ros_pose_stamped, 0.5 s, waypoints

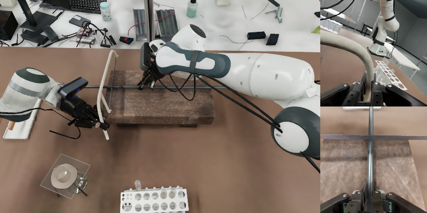R 616 39 149, -1 57 -82, 100 2 0, 14. L 391 152 201, -48 -86 -16, -82 38 43, 11. Camera -11 -29 932, 55 -2 -83, 1 -100 2
right_pose: {position: {x: 0.6158, y: 0.0386, z: 0.1491}, orientation: {x: -0.667, y: -0.682, z: -0.210, w: 0.215}}
right_gripper: {position: 0.0142}
left_pose: {position: {x: 0.3905, y: 0.1525, z: 0.2011}, orientation: {x: 0.523, y: -0.554, z: 0.195, w: 0.617}}
left_gripper: {position: 0.0115}

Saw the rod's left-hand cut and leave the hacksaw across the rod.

right_pose: {position: {x: 0.6154, y: 0.0386, z: 0.1490}, orientation: {x: -0.667, y: -0.682, z: -0.209, w: 0.215}}
right_gripper: {position: 0.0000}
left_pose: {position: {x: 0.2855, y: 0.1529, z: 0.2079}, orientation: {x: 0.519, y: -0.558, z: 0.190, w: 0.619}}
left_gripper: {position: 0.0000}
